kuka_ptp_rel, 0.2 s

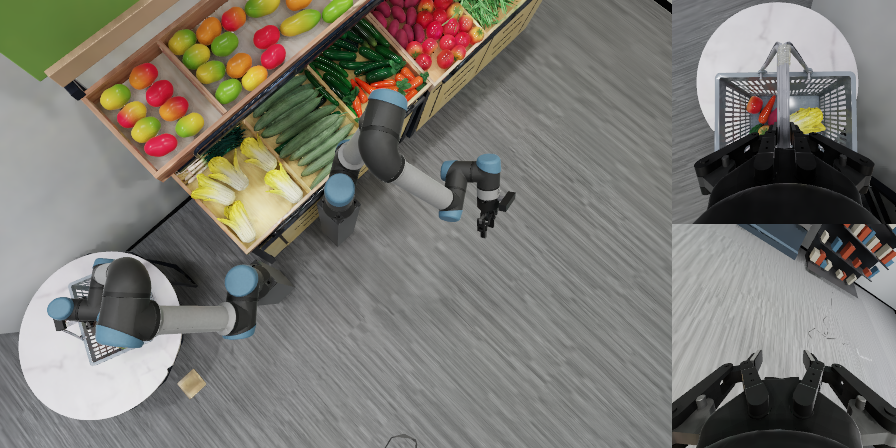R joints -328 -77 116 -157 -127 11, -502 -549 504, -64 31 -71, -4 90 43, 64. L joints -137 -57 105 -151 -83 -25, 360 812 319, 9 24 -97, 94 -35 0, 17. Camera -286 42 1839, 15 -14 -98, -69 -72 0

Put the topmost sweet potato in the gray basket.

R: GRIP(63.7)
L: PTP_REL {A1 -0.03, A2 0.12, A3 0.26, A4 -0.39, A5 0.00, A6 -0.05}
L: GRIP(0.3)
